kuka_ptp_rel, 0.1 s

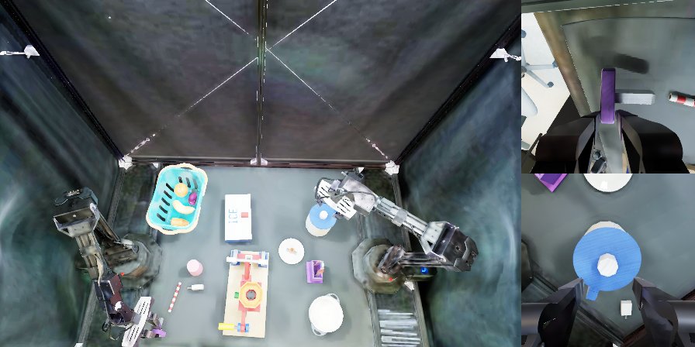R joints -37 -17 24 0 80 97, 159 -248 191, 2 2 -100, 69 73 4, 51. L joints -71 -20 60 31 30 88, -238 326 62, -28 -38 -88, 96 -13 -26, 13. Camera -229 5 1247, 44 -1 -90, 2 -100 2

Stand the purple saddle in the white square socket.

R: GRIP(51.2)
L: PTP_REL {A1 3.00, A2 -1.71, A3 0.68, A4 -0.31, A5 -1.33, A6 -0.84}
L: GRIP(0.0)
